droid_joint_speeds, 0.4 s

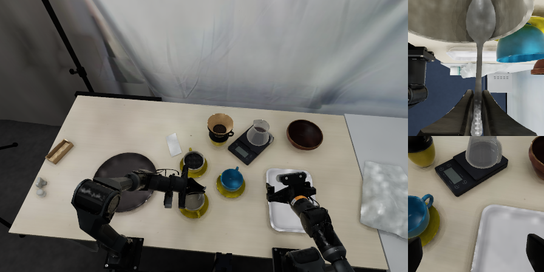R joints 15 46 -25 -3 27 4, 234 -249 195, 72 17 -67, 23 -97 0, 99. L joints -19 93 -30 -93 58 -32, 214 42 130, 3 -89 -45, 100 2 2, 7. Camera -137 15 1023, 56 3 -83, 8 -100 2

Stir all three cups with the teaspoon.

[0.00, 0.00, 0.00, 0.00, 0.00, 0.00, 0.00, 0.35, -0.07, 0.12, 0.28, 0.18, 0.07, 1.00]
